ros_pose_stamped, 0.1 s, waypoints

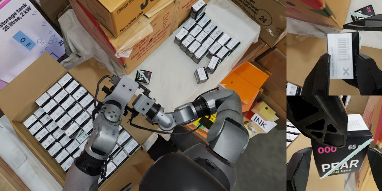R 304 -103 154, 100 2 -1, 2 -99 14, 57. L 303 -90 185, 32 -57 -76, -95 -14 -29, 24. Camera 155 -19 854, 12 -15 -98, -78 -63 0
right_pose: {position: {x: 0.3036, y: -0.1026, z: 0.1540}, orientation: {x: 0.707, y: 0.058, z: 0.704, w: 0.041}}
right_gripper: {position: 0.0569}
left_pose: {position: {x: 0.3026, y: -0.0904, z: 0.1854}, orientation: {x: 0.676, y: -0.649, z: 0.332, w: 0.102}}
left_gripper: {position: 0.0242}

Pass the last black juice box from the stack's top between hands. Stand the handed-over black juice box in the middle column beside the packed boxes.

right_pose: {position: {x: 0.3013, y: -0.1018, z: 0.1539}, orientation: {x: 0.709, y: 0.058, z: 0.701, w: 0.041}}
right_gripper: {position: 0.0584}
left_pose: {position: {x: 0.3029, y: -0.0910, z: 0.1863}, orientation: {x: 0.674, y: -0.651, z: 0.333, w: 0.105}}
left_gripper: {position: 0.0176}
